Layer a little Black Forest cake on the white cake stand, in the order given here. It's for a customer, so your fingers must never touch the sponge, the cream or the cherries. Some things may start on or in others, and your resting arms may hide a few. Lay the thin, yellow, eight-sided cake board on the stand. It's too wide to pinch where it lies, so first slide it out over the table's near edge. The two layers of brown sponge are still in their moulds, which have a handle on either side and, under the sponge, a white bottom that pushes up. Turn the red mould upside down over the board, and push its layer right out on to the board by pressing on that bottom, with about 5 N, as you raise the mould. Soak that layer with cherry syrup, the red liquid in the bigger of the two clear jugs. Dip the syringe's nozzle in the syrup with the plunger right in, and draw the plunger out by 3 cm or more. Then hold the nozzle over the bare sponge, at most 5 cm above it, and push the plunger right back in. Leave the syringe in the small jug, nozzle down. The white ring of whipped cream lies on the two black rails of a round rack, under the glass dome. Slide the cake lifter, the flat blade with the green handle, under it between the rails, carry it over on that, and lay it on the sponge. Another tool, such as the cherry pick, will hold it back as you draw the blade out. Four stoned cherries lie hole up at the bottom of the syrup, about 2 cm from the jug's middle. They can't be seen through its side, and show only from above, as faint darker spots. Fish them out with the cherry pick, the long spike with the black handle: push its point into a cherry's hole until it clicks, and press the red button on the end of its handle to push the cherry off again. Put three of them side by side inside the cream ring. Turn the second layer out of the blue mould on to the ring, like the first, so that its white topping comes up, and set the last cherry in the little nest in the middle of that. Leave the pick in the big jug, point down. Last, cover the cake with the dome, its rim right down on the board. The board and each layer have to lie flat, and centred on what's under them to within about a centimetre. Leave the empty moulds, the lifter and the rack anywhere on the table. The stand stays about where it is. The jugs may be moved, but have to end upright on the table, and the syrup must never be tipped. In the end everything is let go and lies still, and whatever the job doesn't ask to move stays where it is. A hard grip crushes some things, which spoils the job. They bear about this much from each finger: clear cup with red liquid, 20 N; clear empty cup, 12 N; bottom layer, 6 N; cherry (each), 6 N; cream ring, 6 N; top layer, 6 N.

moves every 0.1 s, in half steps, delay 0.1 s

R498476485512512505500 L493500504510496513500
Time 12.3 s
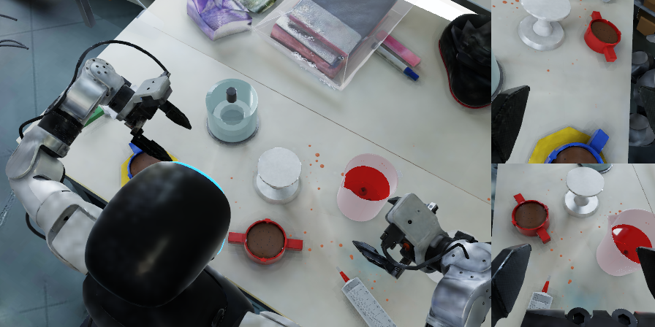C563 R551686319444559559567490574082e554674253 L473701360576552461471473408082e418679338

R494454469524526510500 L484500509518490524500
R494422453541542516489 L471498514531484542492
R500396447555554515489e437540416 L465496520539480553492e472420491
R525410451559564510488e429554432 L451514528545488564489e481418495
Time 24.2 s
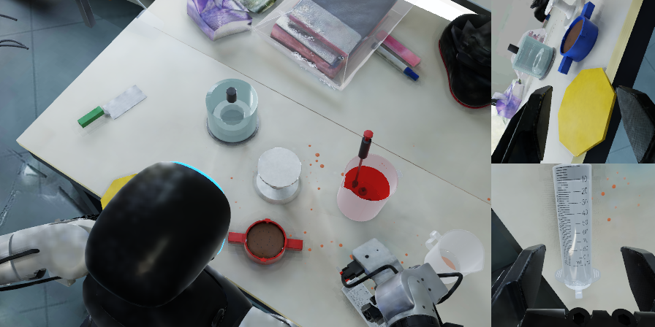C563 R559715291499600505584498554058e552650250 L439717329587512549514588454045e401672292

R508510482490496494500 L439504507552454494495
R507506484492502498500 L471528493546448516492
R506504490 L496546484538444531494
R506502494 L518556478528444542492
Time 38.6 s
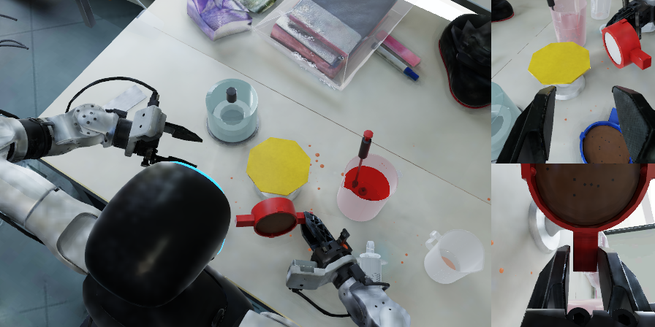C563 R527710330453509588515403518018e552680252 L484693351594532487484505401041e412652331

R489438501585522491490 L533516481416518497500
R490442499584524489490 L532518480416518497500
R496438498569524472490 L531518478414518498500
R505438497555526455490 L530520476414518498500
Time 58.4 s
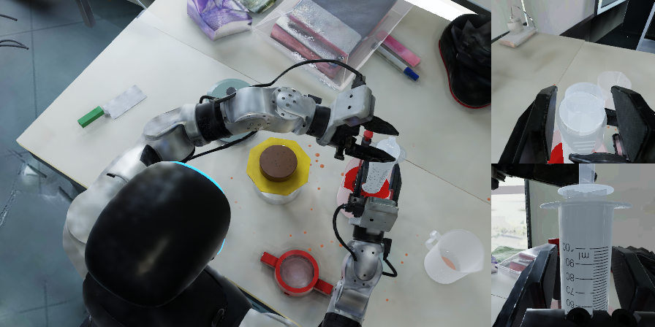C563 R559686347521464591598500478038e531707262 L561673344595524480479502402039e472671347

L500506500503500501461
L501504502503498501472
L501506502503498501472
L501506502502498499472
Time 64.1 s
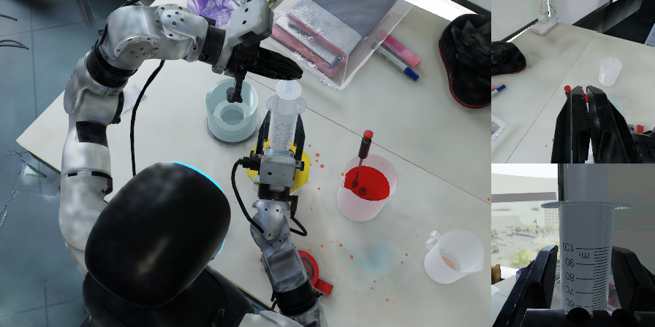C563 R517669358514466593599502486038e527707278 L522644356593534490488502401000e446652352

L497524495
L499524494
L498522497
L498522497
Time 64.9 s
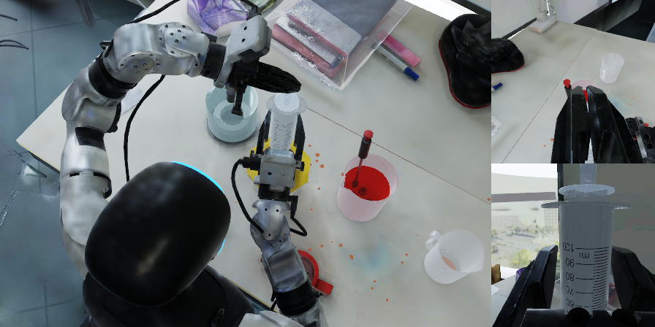C563 R517669358514466593599502486038e527707278 L522651356594532490488503401000e444658353

L496514498
L496514498
L496514498
L496514498
L486492499
L477470499
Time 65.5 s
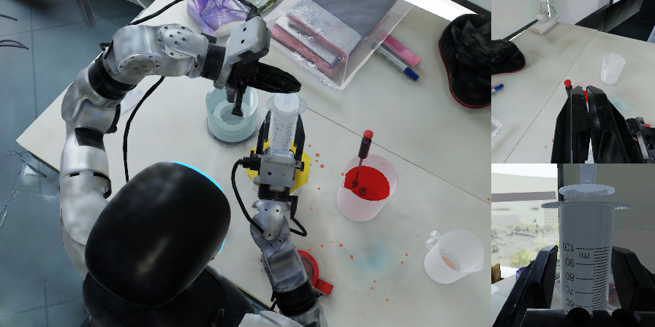C563 R517669358513466593599502487038e527707278 L522651356594533490488503401000e442657352

L443464509499500503514
R504504500 L415462520501496497506
R526502490 L417504536503488494506
R544496477 L442544540504484491500
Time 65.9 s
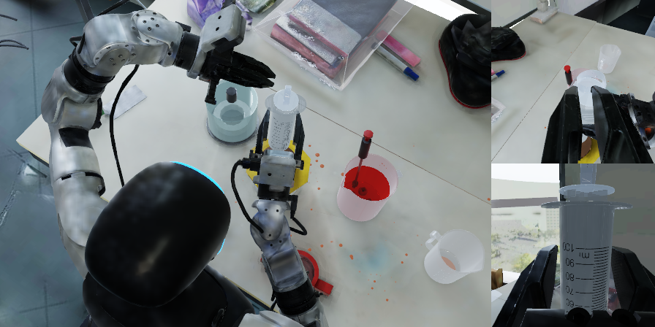C563 R517667357513463592599503487038e528707277 L511650359592537491490500400006e436655350

R578492458 L458568544507482487511
R594492447494502501490 L463558544512482484509
R611488440495504503490 L465552547517482481513
R612484439 L465550552518480483509
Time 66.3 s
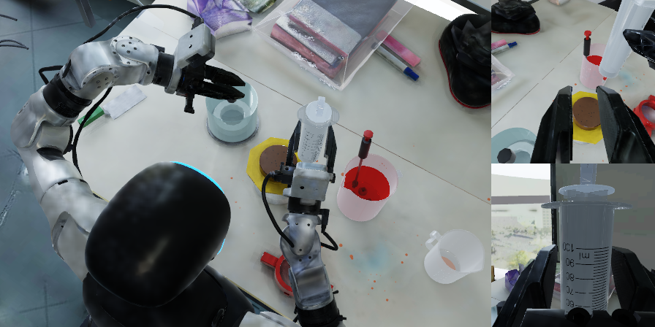C563 R531665350515465592599501485038e534705268 L501668367593537500502495400017e424665345

R616490437498502504490 L464550555518480483513
R618494436498504504490 L462552558517480486509
R624500435498506504490 L463554560517480486513
R623504437499506503490 L460560564515478487509
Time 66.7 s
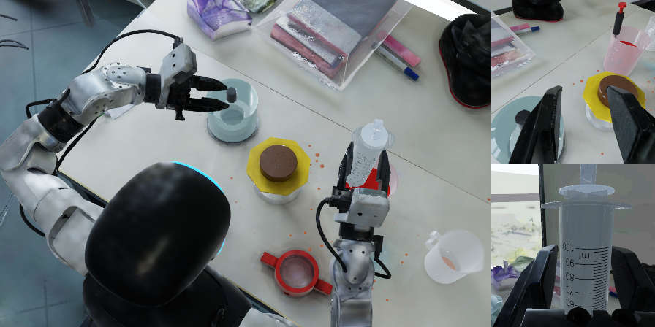C563 R549664339516467593599502484038e538700255 L494684375594533512515496401033e417674339

R626506434499506503490 L461560561515478489512
R626512434498506504490 L462560558513480490508
R626518431498506504490 L471542546513486495507
R628522430498506504490 L477528536511490496500
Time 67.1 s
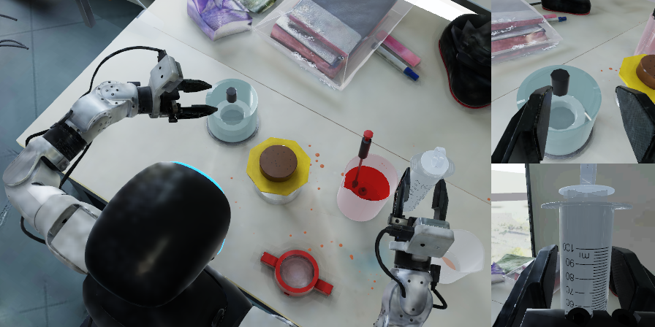C563 R569665329518468593598502482038e539696248 L487698384593528525527497404047e417683335

R624528430498506504490 L489506520510494497500
R620532432498508504490 L494496510508498498500
R588548448498506504490 L500486504508500498500
R560566464498506504490 L500484504508500498500
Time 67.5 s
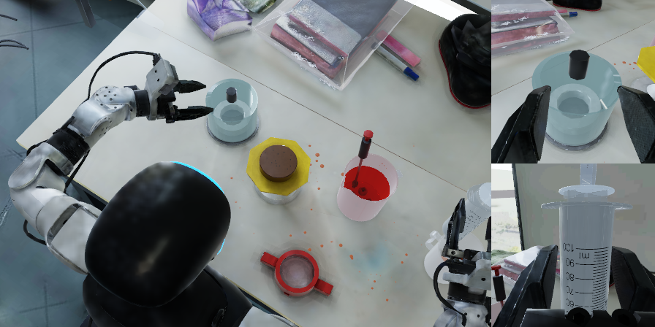C563 R588671319520469593598504480038e542694249 L485702387592527529530498405049e418685334

R532582480496504505490 L500482504508500498500
R520588491496502505490 L501482506508500498500
R512588493494502506490 L500484504508500498500
R510590494494502506490 L500488504506500499500
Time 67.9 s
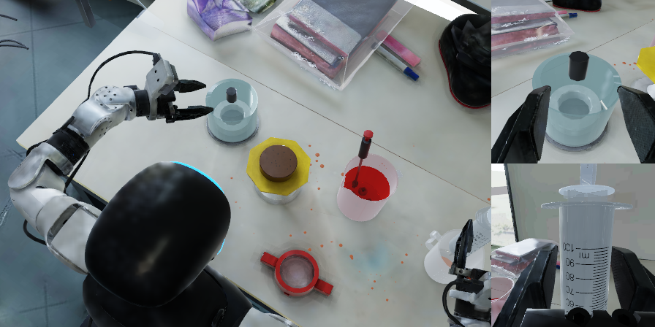C563 R594686317523470593597507479038e541697254 L485702387592527529530499405049e418685334

R509572492495502503490 L501490502
R508556493
R507540492
R507534492
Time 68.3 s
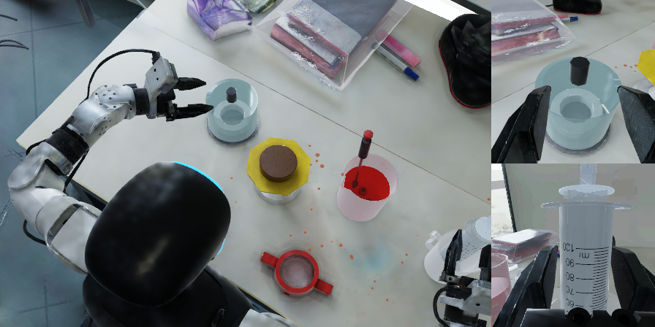C563 R594695317523471593597508478038e541700258 L485701387592526529530501405049e418685334

R507522492
R505512493
R505504493
R503502494
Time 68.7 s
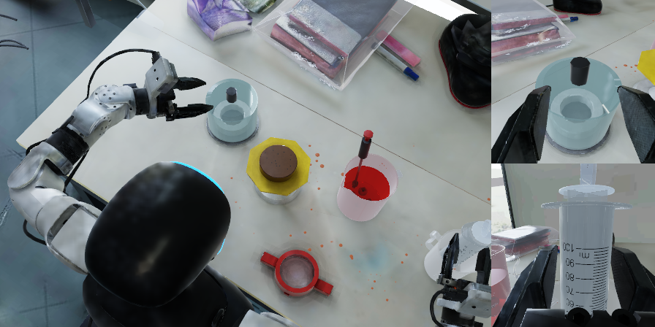C563 R594698317523471593597508478038e541700260 L485701387592526529530501405049e418685334

R503502494
R505502493
R505502493
R503502494
R502500496
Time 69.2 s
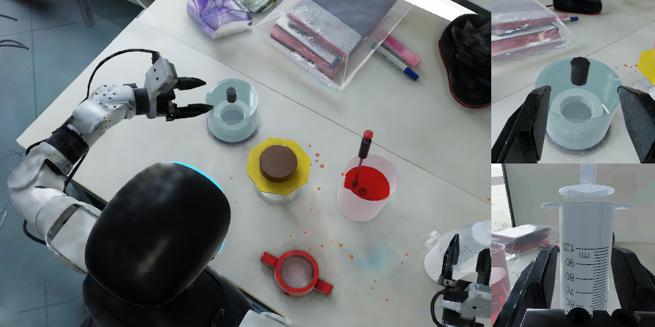C563 R594699317523472593597507478038e541700260 L485700387592526529530501405049e418685334

hold
hold
hold
R500500500500500500521 L521508509
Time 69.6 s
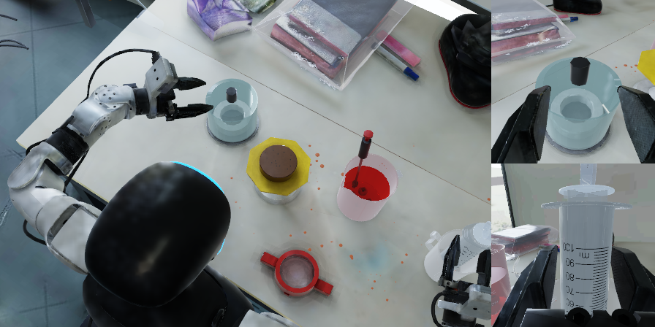C563 R594699316523472593597508478038e541700260 L485700387592526529530501405049e418685334

R500500500500500500521 L544516517
R500500500500500500518 L555526520498500501495
L552538514
R496504477 L545534511
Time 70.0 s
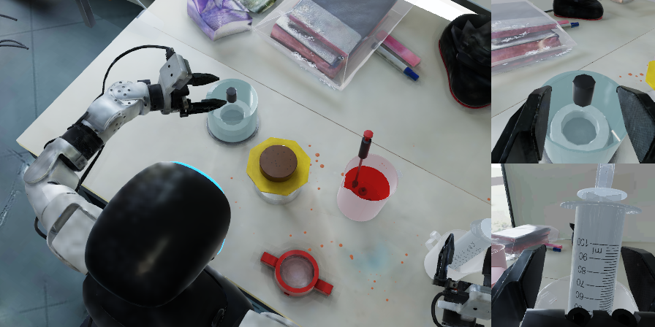C563 R594699316523472593597508478057e541700259 L493701390593524529530502405046e423687337

R490510453 L541530511
R462506441490506499500 L525524504
R441498444481514495500 L513514499
R412474495467520491500 L505508497500500500460
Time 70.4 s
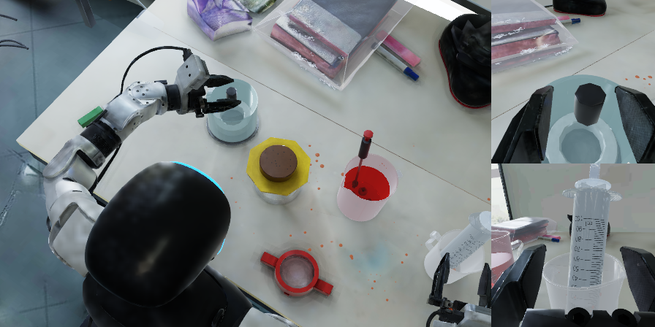C563 R589703305528481594596507473057e535699249 L498705393592526530531501405045e429689340

R403460539459526489500 L507504496499502498460
R394450576454516492495 L506504494499502498469
R400450584451508495495 L504506495500500500479
R416456587448496502494 L504504495500500500479
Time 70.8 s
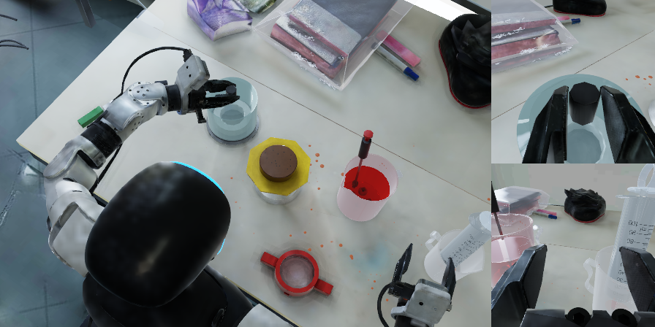C563 R573695315538504592592494462053e531692236 L498705393592525530531501405021e429689340

R424466585448490509500 L504504495498502501479
R436478589450478512500 L502482496
R444490592453470515500 L501460497
R459512590455464518500 L497436499500498500490
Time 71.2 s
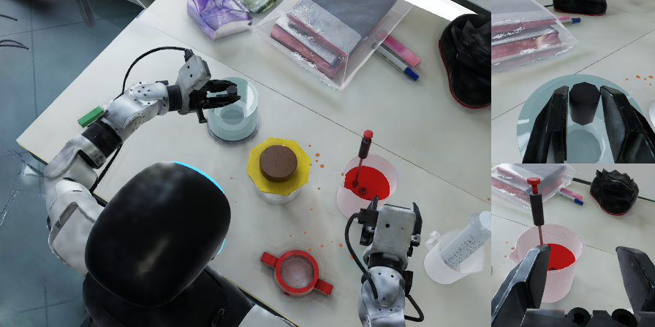C563 R561687331527527593596487476051e546683244 L499705392592527529530501405021e429689340

R474524588459464521500 L497414506502496495490
R485532566467472519495 L472414536505478493490
R494528547475480512495 L448430562505462493490
R501522522486492508500 L428454580503448494490
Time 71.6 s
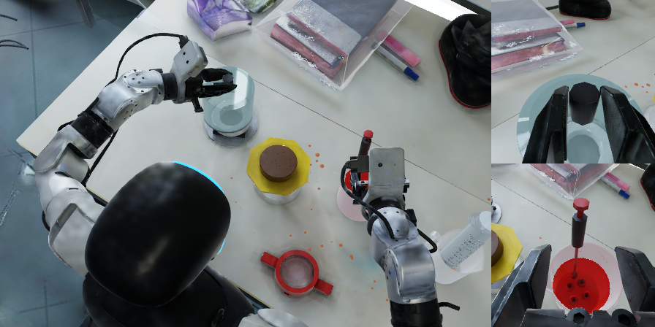C563 R553689346500549587600494503046e557674263 L494695396588529539540501408021e426684341

R511508512 L420464586505444493490
R512496505 L417480588503444494490
R513488507 L410488592504442495490
R511486507 L411504590504442495490
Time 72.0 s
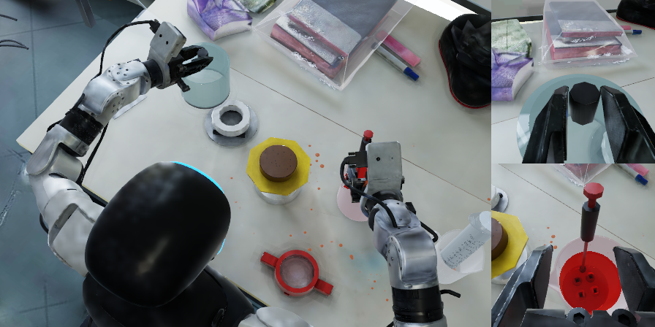C563 R553691347498553585600495505046e557674266 L482694409573529562565500424021e425684341

R511486507506502499500 L412514589507442496490
R510486506 L428516575510452497490
R507488505 L441514563510462497490
R505490504 L463512540509478500490
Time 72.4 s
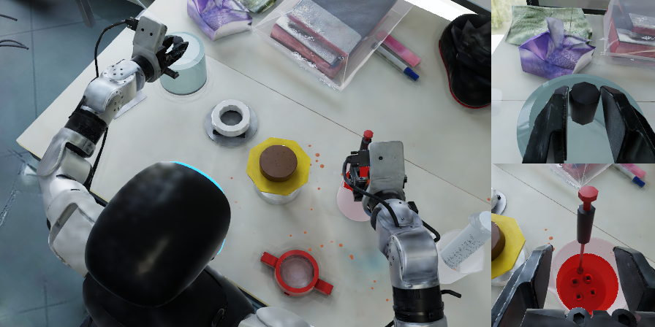C563 R554691347499552586600495504046e557674266 L469701422550529581585499448021e428686341

R501494502 L479514523509488500490
L493510511509496500490
L500510509508500498490
L498506505
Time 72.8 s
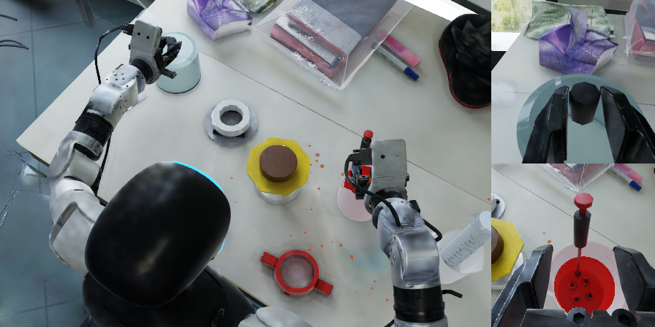C563 R555690348500550586600495504046e557674266 L465706426544527586589499454021e430688341

L499502503
hold
hold
L500502500499500503524
L500502500499500503524
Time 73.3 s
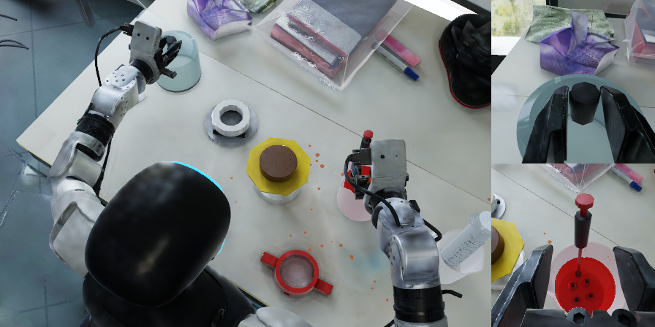C563 R554689348499550586600495504046e557674266 L465706426544525586589500454023e431689341

L500500500501500502519
hold
hold
hold
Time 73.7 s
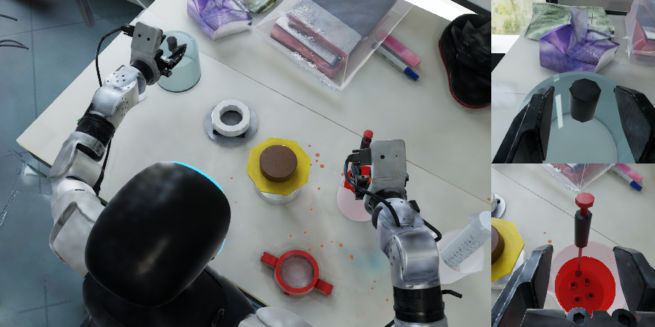C563 R554690348499551586600495504046e557674266 L465707426544526586589500454043e430689341

hold
L490488483
L481476462
L457480440496508500500
L440478431496514498500
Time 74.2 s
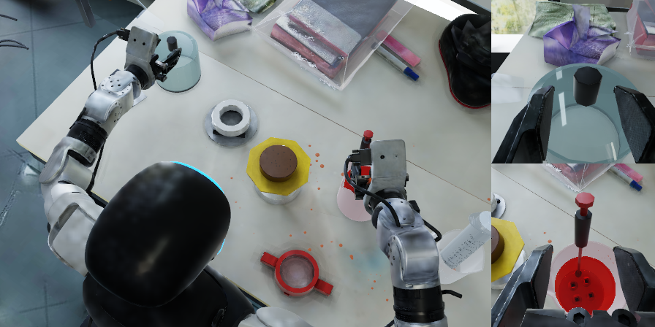C563 R554690348499551586600495504046e557674266 L462706422544527586589503454043e426689338

L423498429495520498500e428488437
L419508433495522498500e443488440
L410506443497522499500
L404510444498522504500
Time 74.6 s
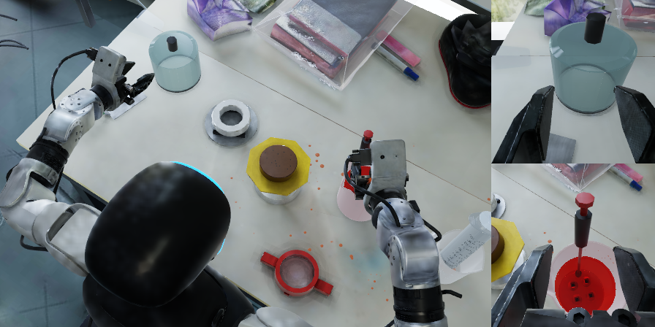C563 R554690348499551586600495504046e557674266 L446710407554533577582501442044e413687326

L399516443496520505500
L396520442496520505500
L398520445496518505500
L399522447497518506500
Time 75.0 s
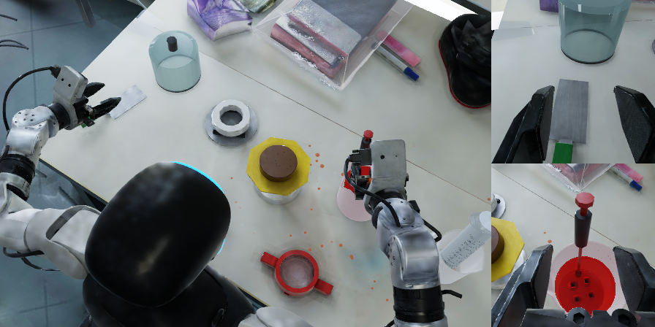C563 R554690348499551586600495504046e557674266 L433714398563537569574500432044e408684321

L417520455495512507500
L435516466497508506500
L461508480
L474504491
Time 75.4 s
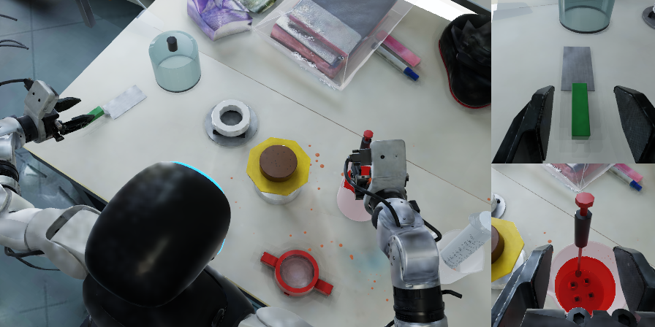C563 R554690348499551586600495504046e557674266 L421717391568539562567501426044e408684321

L484504493
L488502495
L489500497
L489502497
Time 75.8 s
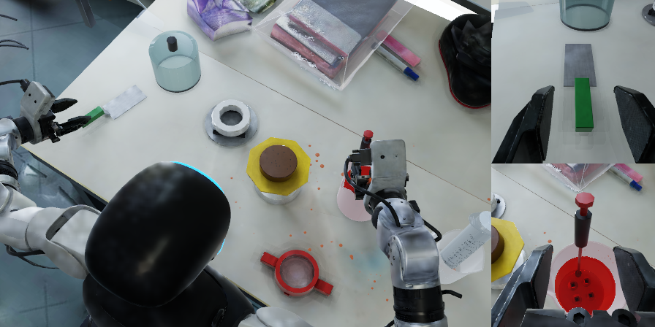C563 R554690348499551586600495504046e557674266 L420717390568539562567502426044e409685322

L489502497
L495500498
hold
hold
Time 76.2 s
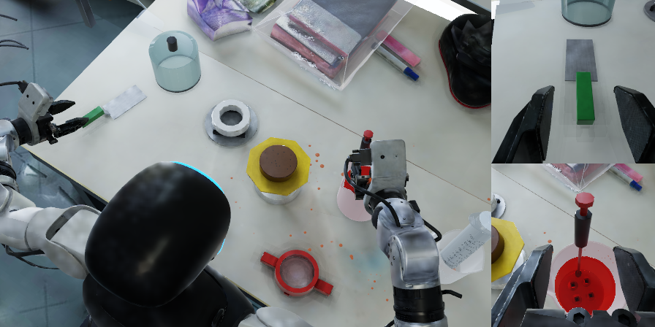C563 R554690348499551586600495504046e557674266 L419718390567541562567501426044e409684322

L499496503
hold
hold
hold
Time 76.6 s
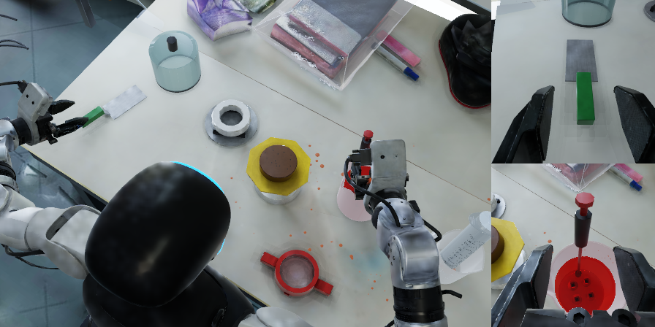C563 R554690348499551586600495504046e557674266 L419718390567541562568501426044e409684322

hold
L510514506500500500494
L519528512500500500494
L523542512498500501494
L521552509495500503500
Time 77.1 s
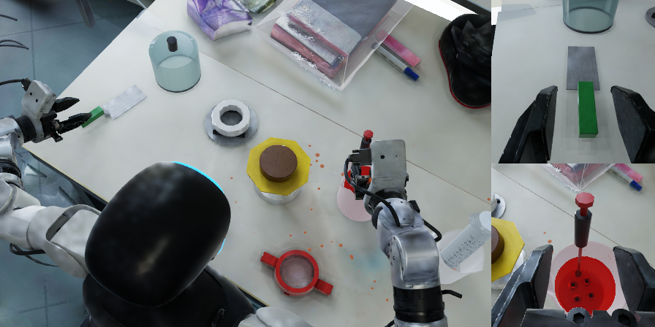C563 R554690348499551586600495504046e557674266 L421718392568538563568501427038e411686324

L517548506496502505500
L515546506496502505500
L507536496494502506500
L501530490493502504500
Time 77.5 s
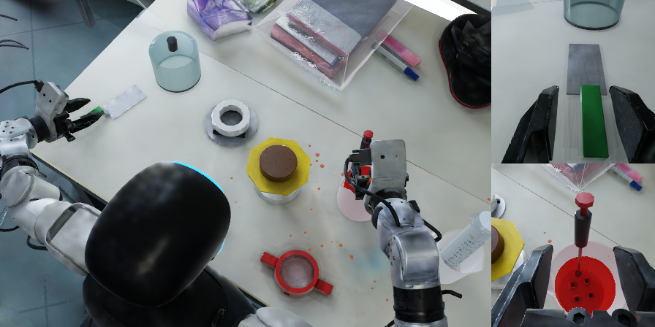C563 R554690348499551586600495504046e557674266 L424723396567537564569502428036e416688330

L505518488495504503463e505502504
L505514493497504502463
L507514492495506503478
L508512493497504502485
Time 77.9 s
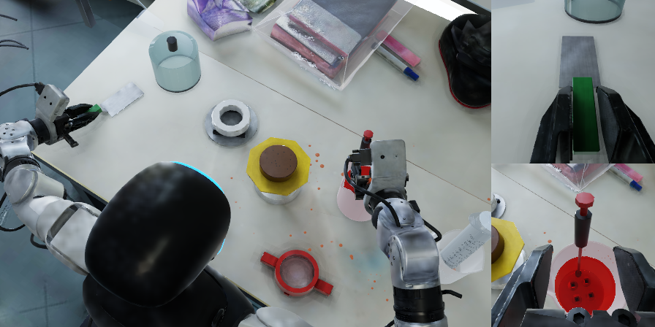C563 R554690348499551586600495504046e557674266 L424725395566538564569501428015e417688331

L505512493495504503485
L505510493497504502485
L516496488496510500490
L529480482497516502490
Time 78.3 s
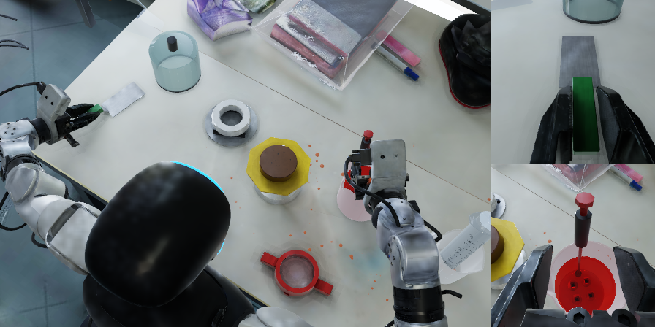C563 R554690348499551586600495504046e557674266 L424725395567539563567503426015e417688330

L571478467497538499490
L606480460500554496490
L615482460503560494490
L606484460505558497490
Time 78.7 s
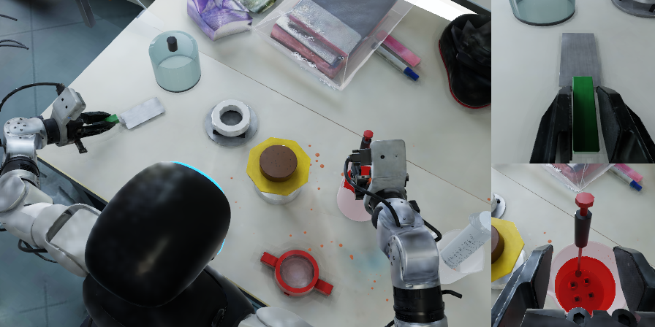C563 R554690348499551586600495504046e557674266 L436724387579542544548499412016e414688326

L573494475505542497490
L545502486506526499490
L515502498505510497490
L505496504506502499490
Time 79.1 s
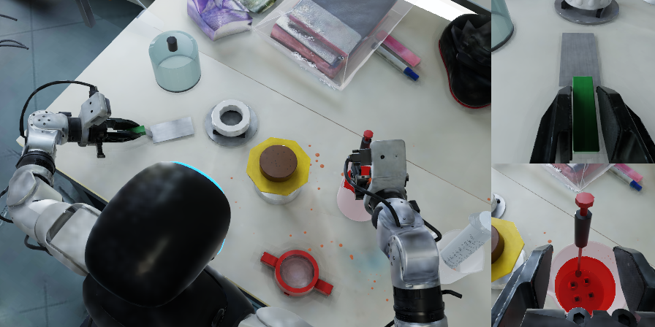C563 R554690348499551586600495504046e557674266 L449725382588541523525500403016e416690329

L501494506
L501494506
L500494504
L500494504
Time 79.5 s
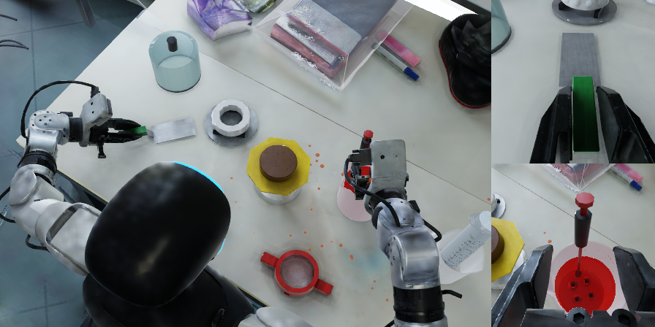C563 R554690348499551586600495504046e557674266 L449725382588541523525500403016e417690329

L500494504
L500494504
L500494504
L500494504
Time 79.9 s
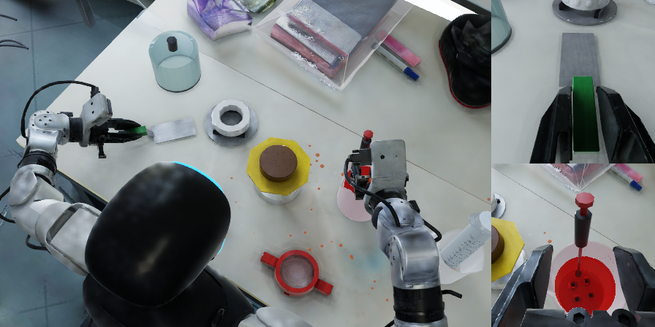C563 R554690348499551586600495504046e557674266 L449725382588541523525500403016e417690329

L499496503
hold
hold
hold
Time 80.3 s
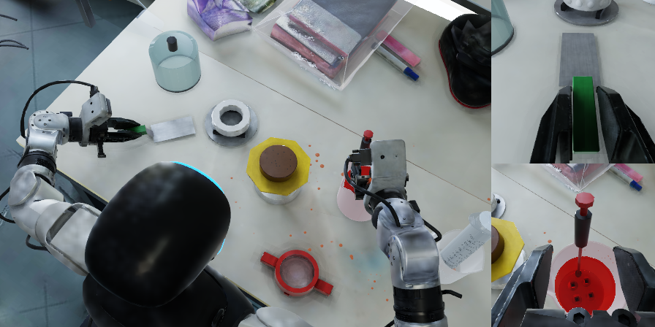C563 R554690348499551586600495504046e557674266 L449725382588541524526501403016e417690329

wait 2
L501498502499500503490
L500500500497500506490
L500500500498500505514
L499504498498500504513
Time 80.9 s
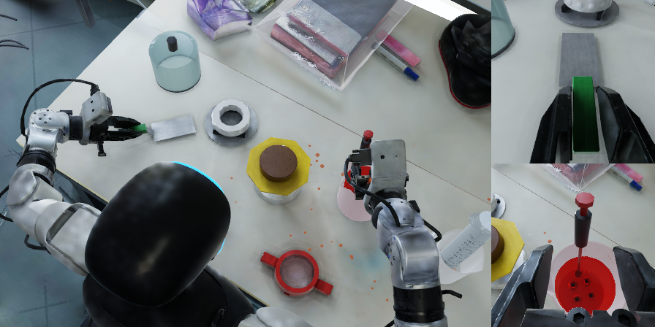C563 R554690348499551586600495504046e557674266 L449724383588542524525501403017e416690329

L499504498499500503510
L498504497
L498504497
L497504499
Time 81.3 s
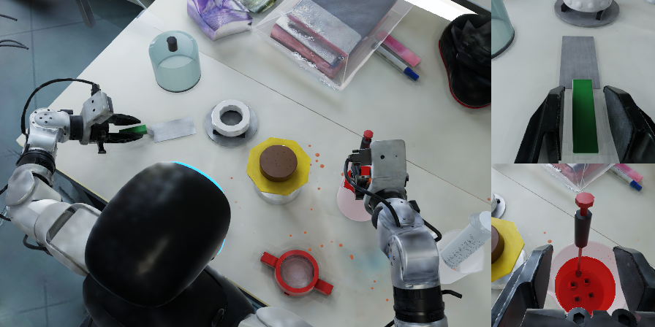C563 R554690348499551586600495504046e557674266 L449724383588542524525501403027e416689329

L498506501
L498512501499500498500
L500512500502500495500
L502516499502500495500
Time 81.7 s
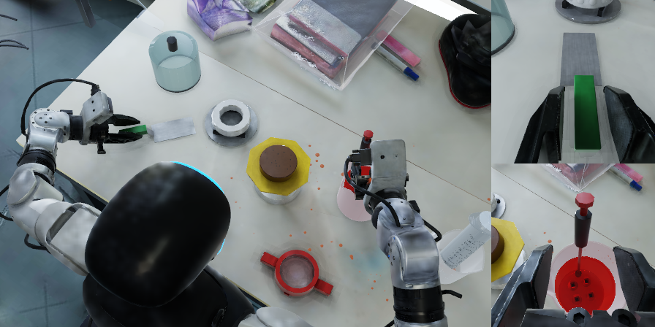C563 R554690348499551586600495504046e557674266 L449725383587542524526501403027e417690329

L501510497
L501506497
L502502496
L502504496
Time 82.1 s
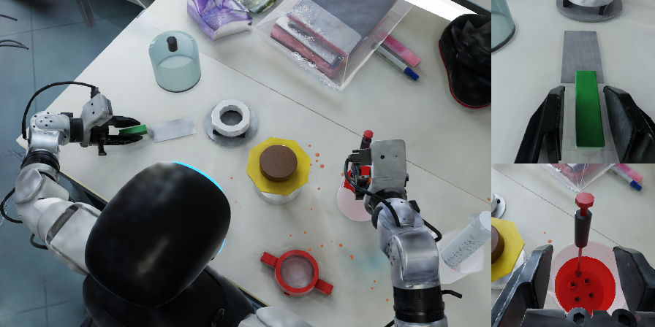C563 R554690348499551586600495504046e557674266 L448726383588541524526501403027e418691330

L503502498499500498472
L503502498499500498472
L502502499499500498485
L502502499499500498485
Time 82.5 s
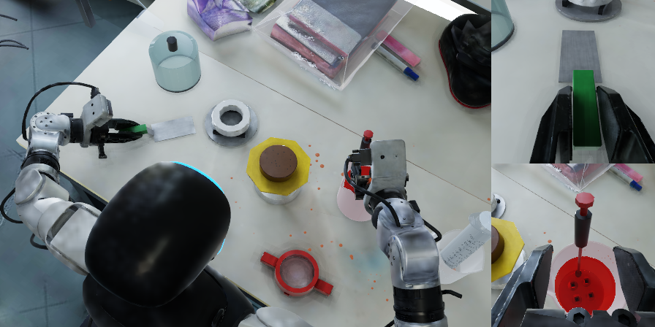C563 R554690348499551586600495504046e557674266 L449727383588541524526501403016e418691330

L502502499500500500485
L502496499
L503492498
L502486499498502501490
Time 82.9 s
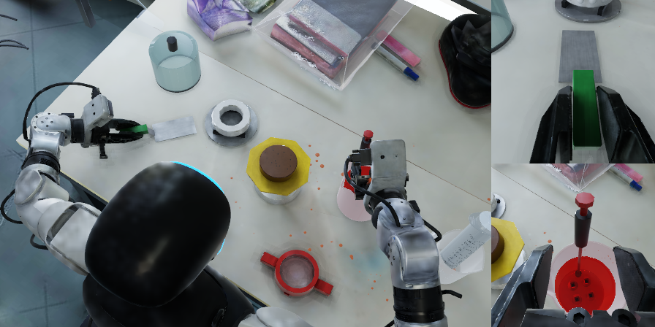C563 R554690348499551586600495504046e557674266 L449727383588541524526501403016e418691330

L501482502499502503490
L500484504
L500486504
L500490504
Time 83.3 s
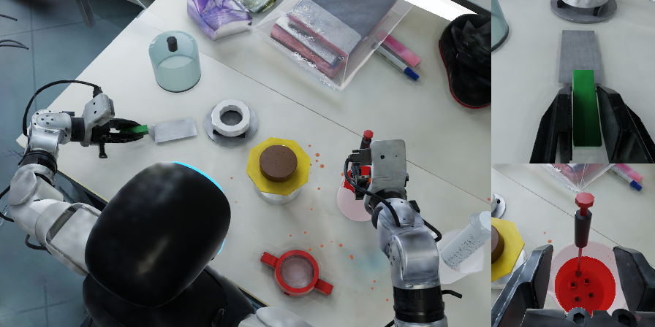C563 R554690348499551586600495504046e557674266 L450725382588543522524500403016e417690329

L498490505
L497490506
L497492506
L498494505
